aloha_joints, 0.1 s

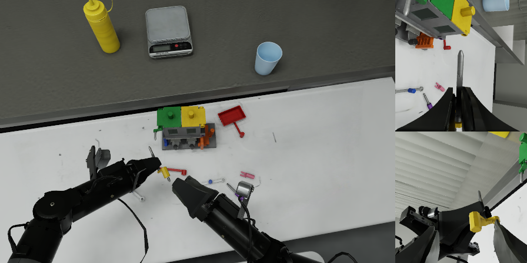R joints 60 80 -34 29 -43 48, 267 15 254, 76 65 -4, 19 -27 -94, 48. L joints -13 82 -53 -77 45 21, 328 79 226, 43 -77 -47, 4 -51 86, 4. Camera 161 1 794, 38 -5 -92, -14 -99 0
[-0.222, 1.423, -0.917, -1.346, 0.783, 0.374, 0.04, 1.039, 1.400, -0.599, 0.505, -0.756, 0.846, 0.48]

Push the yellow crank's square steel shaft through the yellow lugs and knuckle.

[-0.228, 1.415, -0.924, -1.417, 0.786, 0.367, 0.00, 1.038, 1.400, -0.599, 0.505, -0.756, 0.846, 0.47]
